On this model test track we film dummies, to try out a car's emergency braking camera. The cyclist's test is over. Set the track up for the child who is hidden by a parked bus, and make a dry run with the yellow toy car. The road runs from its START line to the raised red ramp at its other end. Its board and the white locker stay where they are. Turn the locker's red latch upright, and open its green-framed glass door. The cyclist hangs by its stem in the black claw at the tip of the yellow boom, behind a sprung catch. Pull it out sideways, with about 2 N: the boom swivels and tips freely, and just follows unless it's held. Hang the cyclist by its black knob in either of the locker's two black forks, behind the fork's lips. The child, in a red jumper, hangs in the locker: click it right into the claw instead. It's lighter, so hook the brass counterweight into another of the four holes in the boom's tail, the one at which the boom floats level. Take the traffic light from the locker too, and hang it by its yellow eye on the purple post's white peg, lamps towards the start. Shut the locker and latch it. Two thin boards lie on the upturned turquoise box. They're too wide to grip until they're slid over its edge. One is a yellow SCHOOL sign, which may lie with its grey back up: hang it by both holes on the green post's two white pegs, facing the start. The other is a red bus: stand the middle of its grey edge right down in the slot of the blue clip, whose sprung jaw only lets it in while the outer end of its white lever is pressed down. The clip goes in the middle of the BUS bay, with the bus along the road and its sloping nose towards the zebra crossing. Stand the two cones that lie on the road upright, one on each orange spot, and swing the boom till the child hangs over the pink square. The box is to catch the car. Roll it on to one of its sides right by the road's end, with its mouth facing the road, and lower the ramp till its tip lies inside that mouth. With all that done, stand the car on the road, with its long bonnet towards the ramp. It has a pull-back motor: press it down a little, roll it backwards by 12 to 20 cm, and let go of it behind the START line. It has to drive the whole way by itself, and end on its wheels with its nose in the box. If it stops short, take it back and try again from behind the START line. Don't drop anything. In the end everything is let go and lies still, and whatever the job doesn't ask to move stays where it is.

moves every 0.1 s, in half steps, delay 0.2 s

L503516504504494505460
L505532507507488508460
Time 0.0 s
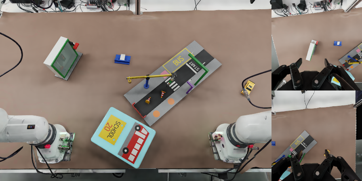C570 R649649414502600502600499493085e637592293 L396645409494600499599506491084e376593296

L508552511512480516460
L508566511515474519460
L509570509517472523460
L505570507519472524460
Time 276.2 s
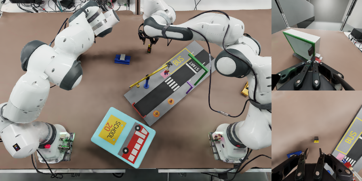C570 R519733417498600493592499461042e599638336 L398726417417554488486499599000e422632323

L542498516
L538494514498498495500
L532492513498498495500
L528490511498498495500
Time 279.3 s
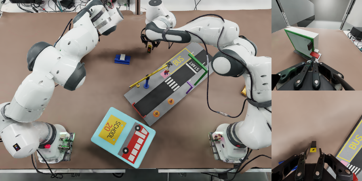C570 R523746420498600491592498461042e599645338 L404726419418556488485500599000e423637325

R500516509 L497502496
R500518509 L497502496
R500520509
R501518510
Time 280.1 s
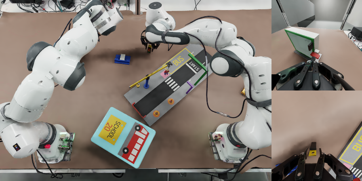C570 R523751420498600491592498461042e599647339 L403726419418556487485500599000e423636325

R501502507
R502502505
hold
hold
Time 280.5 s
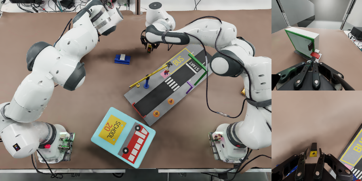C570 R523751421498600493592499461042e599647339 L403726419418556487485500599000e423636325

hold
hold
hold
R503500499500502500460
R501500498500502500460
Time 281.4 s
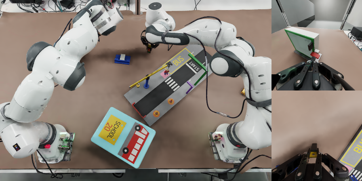C570 R523751421498600493592499461024e599647339 L404726419418556487485500599000e423636325

R502500496500502500476
R502500496
R502500496
R503500495
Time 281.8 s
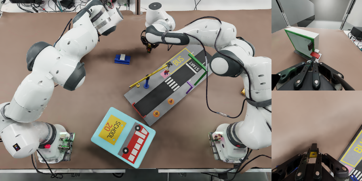C570 R523751421498600493592500461024e599647339 L404726419418556487485500599000e423636325

R503500495
R503500495
R505500496
R504500497
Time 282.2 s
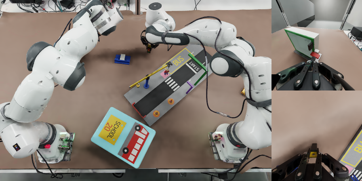C570 R523751421498600494592500461024e599646339 L404726419418556487485500599000e423636325

R504500497
R504500497
R504500497
hold
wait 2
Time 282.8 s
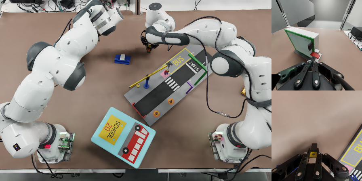C570 R523751421498600494592500461024e599646339 L404726419418556487485500599000e423636325

hold
R502474501
R502450501
R506414494499492502490
R504384489499484502490
R508384477499474502490
R513396468499464502490
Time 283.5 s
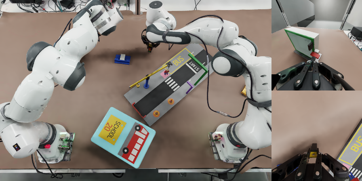C570 R524745421499600494592499462024e600642338 L404726419418556487485500599000e423636325

R516420463498460504490
R517440461498460504490
R517450464496460503490
R516454466498460504490
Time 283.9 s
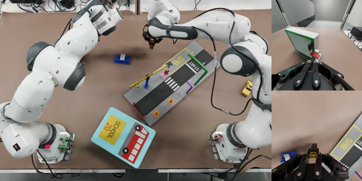C570 R527732417500600493597498478024e604633335 L404726419418556487485500599000e423636325

R514452469498460504490
R514450471501460503490
R514448474501460503490
R514448474501460503490
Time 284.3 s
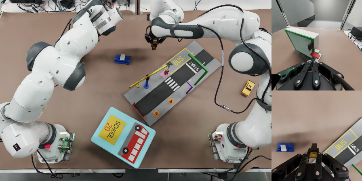C570 R530728411501600492600498496024e607626332 L403726419418556487485500599000e423636325

R515446476501460503490
R515446476501460503490
R515446476503460504490
R514446478503460504490
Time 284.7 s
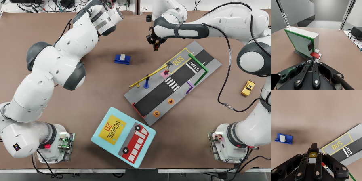C570 R533723407503600491599499514024e610620329 L403726419418556487485500599000e423636325

R514446478503460504490
R514446478503462504490
R513446480503462504490
R513444480503460504490
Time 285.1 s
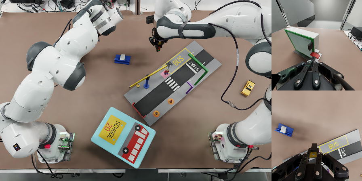C570 R536718402504600492595499532024e614615326 L403726419418556487485500599000e423636325

R514442478503458504490
R514440478501458503490
R515440476501458503490
R513438475500458504490
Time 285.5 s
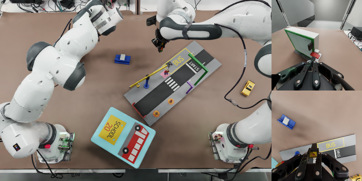C570 R539714398506600493587499550024e616610321 L403726419418556487485500599000e423636325

R512440474502458505490
R513438473501458507490
R511442472499458506490
R511442472499460506490
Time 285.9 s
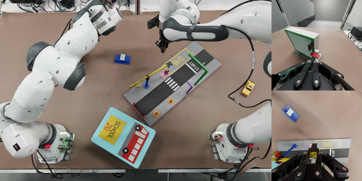C570 R543709394508599494575498566024e619605316 L403726419418556487485500599000e423636325

R508446473499462506490
R508448473500462509490
R508450473500462509490
R507450474500462509490
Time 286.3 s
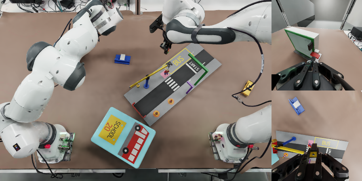C570 R547705389510599495561498579024e621601310 L403726419418556487485500599000e423636325

R506452476501462510490
R503454477501462510490
R503456479503462511490
R503456479504462509490
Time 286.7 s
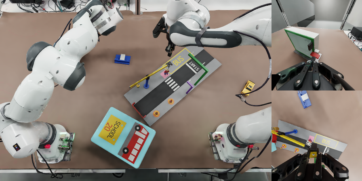C570 R552702382511599494543500590024e622597302 L403726419418556487485500599000e423636325

R503458479504462509490
R502458476504462509490
R502460476503462511490
R503460479505462512490
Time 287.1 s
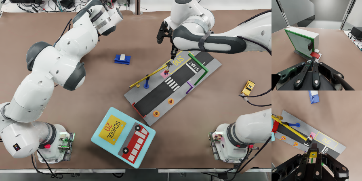C570 R556702378512599495529501596024e622594296 L404726419418556487485500599000e423636325

R505462478506458510490
R506462476506456510490
R507464474506456510490
R507464474506456510490
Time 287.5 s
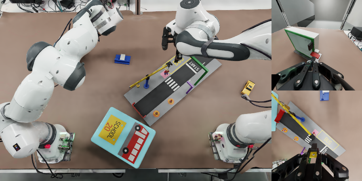C570 R560702372512599496510503599024e622592286 L404726419418556487485500599000e423636325

R510464478508456511490
R509464480508458511490
R510468478508456511490
R509472475508454511490
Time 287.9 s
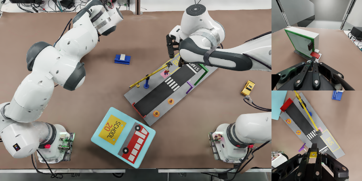C570 R566703366513599497491504599024e621590276 L404726419418556487485500599000e423636325

R510480473508452511490
R513486473508452511490
R514490474508454511490
R515494476508454511490
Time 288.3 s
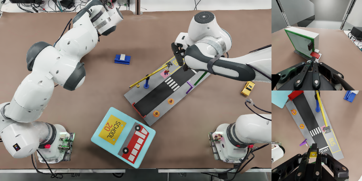C570 R574706360513599498470505595024e621590267 L403726419418556487485500599000e423636325

R512494482508458514490
R505492487508462514490
R498488492508468514490
R488482498508472511490
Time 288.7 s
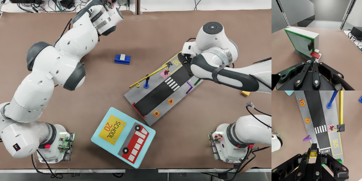C570 R583712355512599500454506588024e623590259 L403726419418556487485500599000e423636325

R476476503508476511490
R469472506508480511490
R465470510507480513490
R466470511507482513490
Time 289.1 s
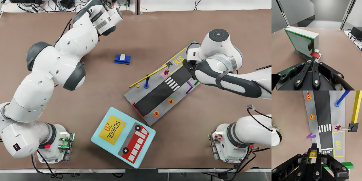C570 R588715352513599501446506584024e624591256 L403726419418556487485500599000e423636325

R466470511507482513490
R466470511507482513490
R465470510507482513490
R460466515507486513490
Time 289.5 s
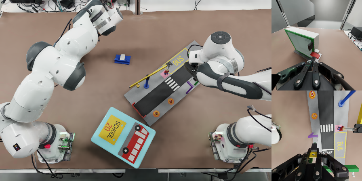C570 R590717351512599501442506581024e624591255 L403726419418556487485500599000e423636325

R456462517509488512490
R453458520509490512490
R453458520508490511490
R453458520507490513490
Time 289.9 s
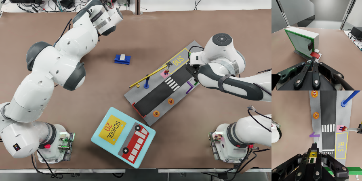C570 R591718350512599502441506580024e625591254 L403726419418556487485500599000e423636325

R453458520507490513490
R458462518506492510490
R470470513503494506490
R482484508
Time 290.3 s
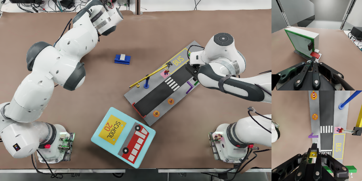C570 R587715351508600505438501578024e625591253 L403726419418556487485500599000e423636325

R494496503
hold
R502506496
R501506498
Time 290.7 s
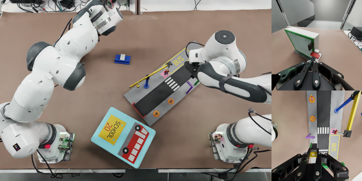C570 R585712353506600507437499577024e626591251 L403726419418556487485500599000e423636325

R500506500
R499504502
R499504502
R498504504
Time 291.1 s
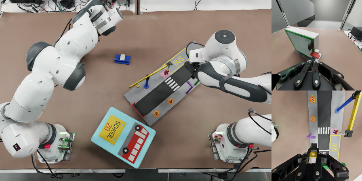C570 R585712352507600506437500577024e626591252 L403726419418556487485500599000e423636325

R498504504
R498504504
R498504504
hold
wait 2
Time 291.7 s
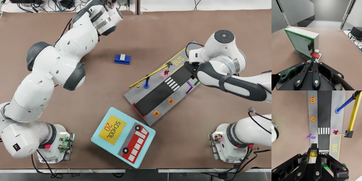C570 R585713352506600505437500577024e626591253 L403726419418556487485500599000e423636325

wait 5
R505506503
R509514505
R511528506
R511544506
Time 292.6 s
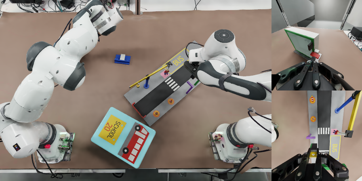C570 R585713353506600505437500578024e626591254 L403726419418556487485500599000e423636325

R509556500
R508564498
R506566497
R506566497
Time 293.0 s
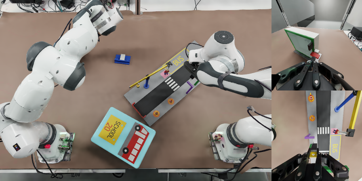C570 R585718354505600505437499578024e625590258 L403726419418556487485500599000e423636325

R507562495
R507554495
R506546494
R504538493
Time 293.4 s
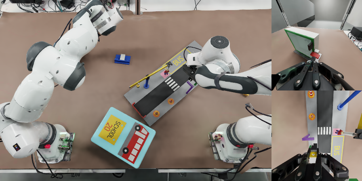C570 R586726354505600504437500577024e624589265 L403726419418556487485500599000e423636325

R504532493
R505528491
R505526491
R504528489
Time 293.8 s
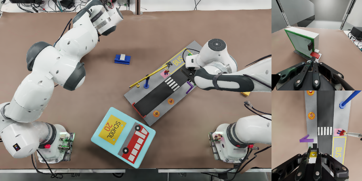C570 R585730354505600504437500577024e624589270 L403726419418556488485500599000e423636325

R504526489
R504522489
R506516489
R507512492
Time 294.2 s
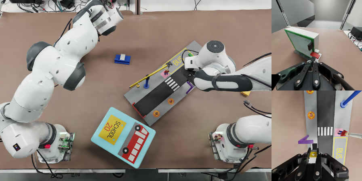C570 R585733354505600504437500577024e623589272 L403726419418556488485500599000e423636325

R507508492
R507508492
R507508492
R507508492
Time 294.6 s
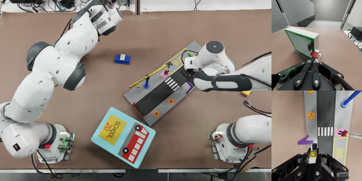C570 R585733354505600504437500577024e623589273 L403726419418556488485500599000e423636325

R506506494
R504502497
hold
hold
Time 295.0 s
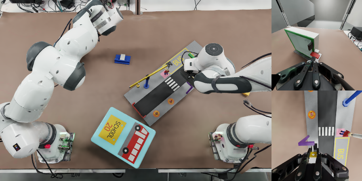C570 R586735353507600505437500578024e623590273 L403726419418556488485500599000e423636325

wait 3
R498498499
R496498498
R496498495
R494500494
R494500494
R494500494
R496500495
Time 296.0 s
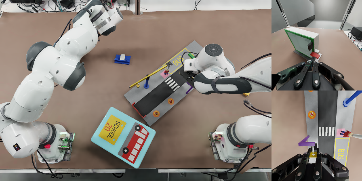C570 R585735352507600505437500578024e623590273 L403726419418556488485500599000e423636325

R496500495
R497500496
R497500496
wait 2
R496500495
R494500494
R495500493
R493500492
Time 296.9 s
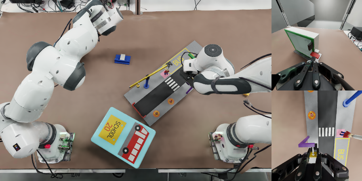C570 R585735352507600505437500578024e623590273 L403726419418556488485500599000e423636325

R493500492
R493500492
R491498491
R491498491
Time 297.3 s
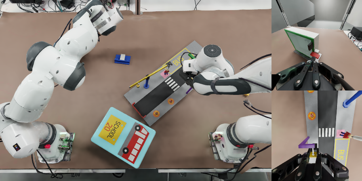C570 R584735351507600505437500578024e623590273 L403726419418556488485500599000e423636325

R491500491
R491500491
R491502491
R491502491
